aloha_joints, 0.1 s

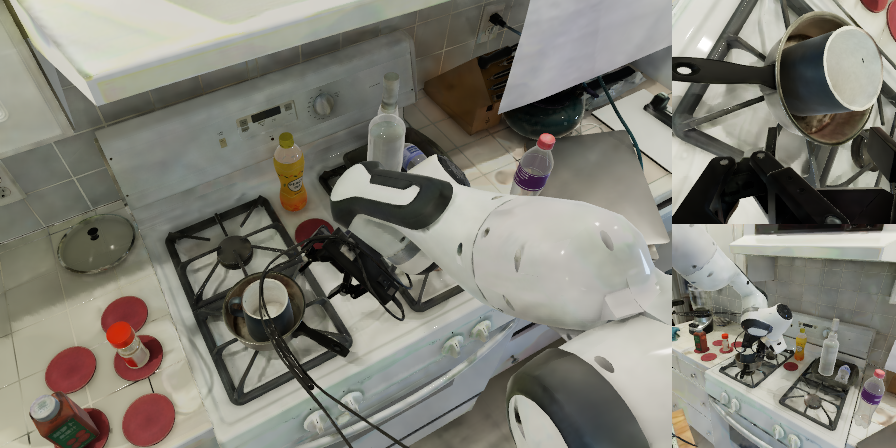R joints 5 -1 6 -137 53 135 10, 488 204 149, 6 60 -80, 59 62 51, 66. Camera -4 260 959, 60 -11 -79, -18 -98 0
[0.087, -0.011, 0.108, -2.399, 0.931, 2.348, 0.177, 0.77]

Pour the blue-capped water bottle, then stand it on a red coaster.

[0.048, 0.062, 0.068, -2.293, 0.794, 2.319, 0.094, 0.77]
